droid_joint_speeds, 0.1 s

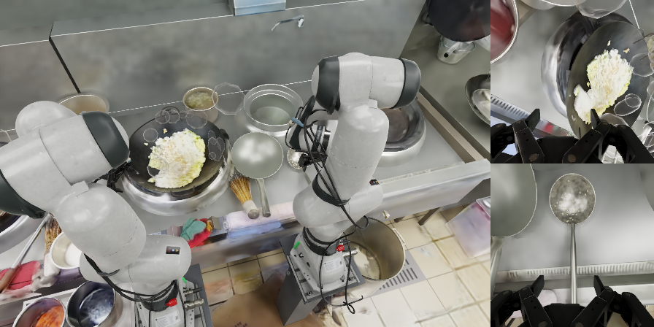R joints 0 6 -23 -163 10 168 -26, 323 -424 162, 0 0 -100, -13 -99 0, 89. L joints -16 -3 33 -154 -57 148 29, 431 336 253, 31 -39 -87, 53 -68 50, 89. Camera -315 103 1184, 58 -19 -79, -30 -95 1

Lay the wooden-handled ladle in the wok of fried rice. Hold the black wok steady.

[-0.05, 0.10, 0.09, 0.03, 0.16, 0.06, -0.13, 0.00, 0.00, 0.01, 0.00, 0.01, -0.01, -0.01, 0.01, 0.00]
